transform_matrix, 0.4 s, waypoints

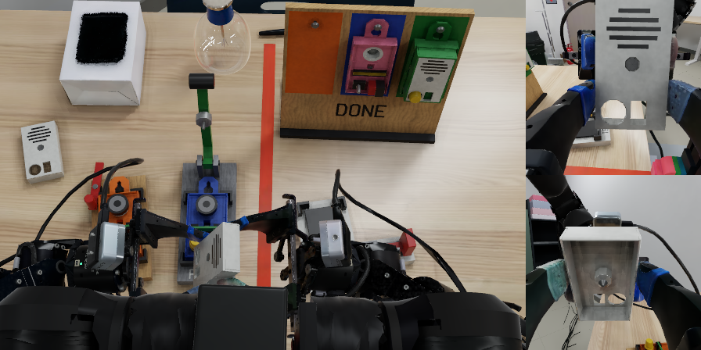R 145 40 276, -4 91 40, 100 4 1, 54. L 145 60 249, 4 -99 11, -100 -4 -1, 54. Camera -99 -8 1012, 42 1 -91, 2 -100 0
right matrix: 0.009 0.999 -0.041 0.145 -0.403 0.042 0.914 0.040 0.915 0.008 0.403 0.276; gripper: 0.054
left matrix: -0.010 -0.999 0.042 0.145 0.106 -0.043 -0.993 0.060 0.994 -0.005 0.106 0.249; gripper: 0.054

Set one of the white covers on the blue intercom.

right matrix: 0.014 0.999 -0.044 0.145 -0.400 0.045 0.915 0.040 0.916 0.005 0.401 0.276; gripper: 0.065
left matrix: -0.014 -0.998 0.056 0.145 0.109 -0.057 -0.992 0.060 0.994 -0.008 0.109 0.249; gripper: 0.013
